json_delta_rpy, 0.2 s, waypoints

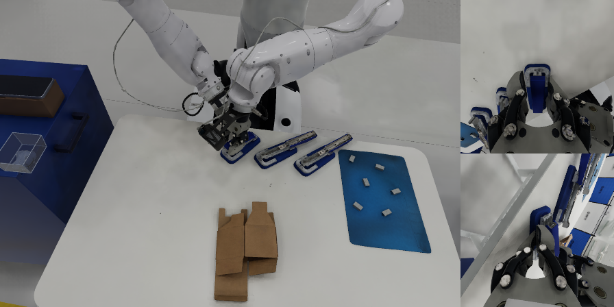R 329 -78 19, 48 61 -63, 39 50 78, 0. L 405 -112 48, 19 -18 -96, -69 -72 0, 37. Camera 926 -90 729, -59 -2 -81, -7 100 3

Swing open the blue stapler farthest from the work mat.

{"right": {"position": {"x": -1.9, "y": -1.8, "z": -6.0}, "rotation": {"roll": 0.1, "pitch": 0.0, "yaw": 0.0}}, "left": {"position": {"x": 1.1, "y": -0.8, "z": -3.9}}}
